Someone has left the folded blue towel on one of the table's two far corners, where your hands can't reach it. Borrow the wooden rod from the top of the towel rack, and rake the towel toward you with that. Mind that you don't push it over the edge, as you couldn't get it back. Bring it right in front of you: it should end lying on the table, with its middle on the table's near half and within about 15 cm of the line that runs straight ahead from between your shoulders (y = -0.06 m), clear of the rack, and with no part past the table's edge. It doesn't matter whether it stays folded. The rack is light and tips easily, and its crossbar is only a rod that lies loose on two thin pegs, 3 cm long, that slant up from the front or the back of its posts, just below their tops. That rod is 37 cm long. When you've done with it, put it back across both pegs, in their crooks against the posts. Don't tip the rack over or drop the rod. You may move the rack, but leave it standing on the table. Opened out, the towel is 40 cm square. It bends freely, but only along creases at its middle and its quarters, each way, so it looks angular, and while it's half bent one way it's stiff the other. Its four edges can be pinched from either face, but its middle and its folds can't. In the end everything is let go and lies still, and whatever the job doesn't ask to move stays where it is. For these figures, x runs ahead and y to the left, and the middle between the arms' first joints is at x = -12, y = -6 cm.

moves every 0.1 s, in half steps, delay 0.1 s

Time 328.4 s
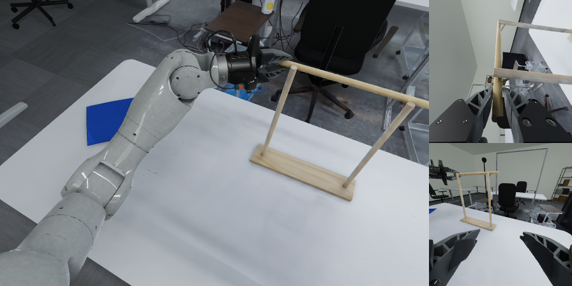C553 R615632267507526596600502492079e546648175 L547602390597507522495599490015e438626317

hold
hold
L498504501501500502525
L498506501501500502525
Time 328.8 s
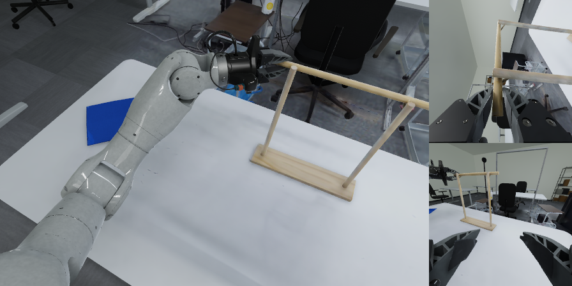C553 R615632267507526596600502492079e546648175 L547602390597507522495599490019e438626317

L498504501500500500520
hold
hold
hold
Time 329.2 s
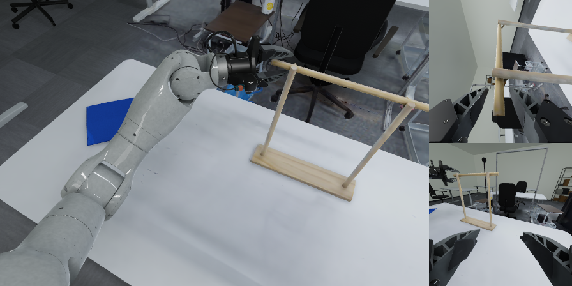C553 R615632267507526596600502492079e546648175 L547603390597507522495599491039e437626317

hold
L482500496
L464496492
L437492488
L421492483
L395498499486480491500
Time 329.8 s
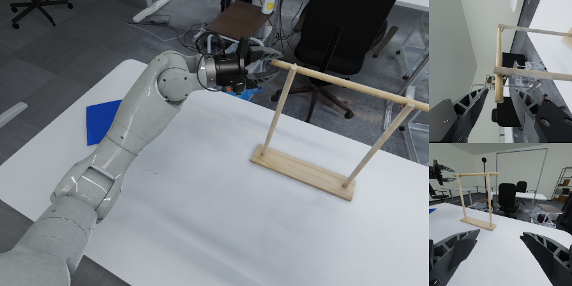C553 R615632267507526596600502492079e546648175 L539602388597507521495599490039e430628314

L381502515474464480500
L378516521470460477500
L380524525468460478500
L382532528470462477500e461544430
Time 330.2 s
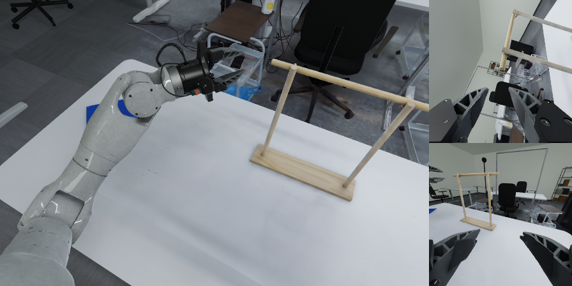C553 R615632267507526596600502492079e546648175 L515603392590500544513595473039e416635304

L383534532471464479500e474540434
L383538535471464479500
L383538535474464480500
L386544533472464481500
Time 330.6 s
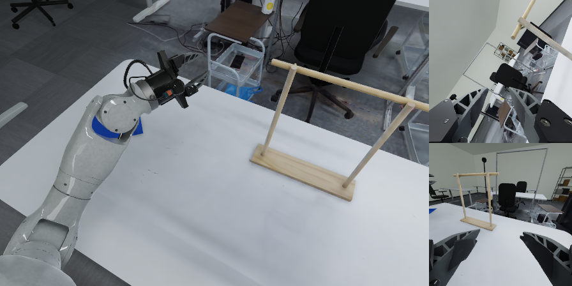C553 R615632267507526596600502492079e546648175 L491610399575499566535585461039e410642291

L386546533471464479500
L387546530474464480500
L387548530474464480500
L388550527474466480500
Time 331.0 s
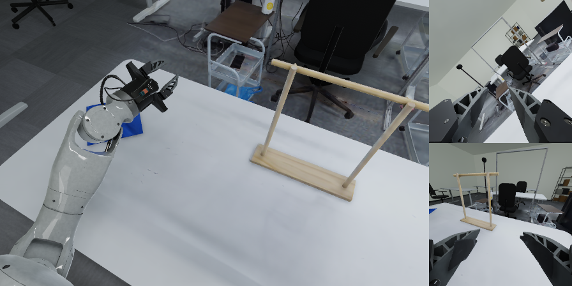C553 R615632267507526596600502492079e546648175 L466621407553506584560568457039e409647282

L387550526474466480500
L384556525473464478500
L388558523473464478500
L388562519471464479500
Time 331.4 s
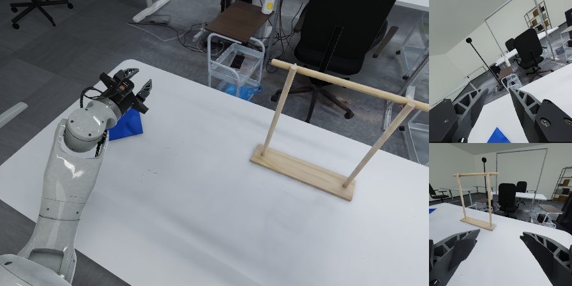C553 R615632267507526596600502492079e546648175 L443632412533517593578550463039e411650279

L389560516473464478500
L389560513473462478500
L392566509471462479500
L395566506473462478500
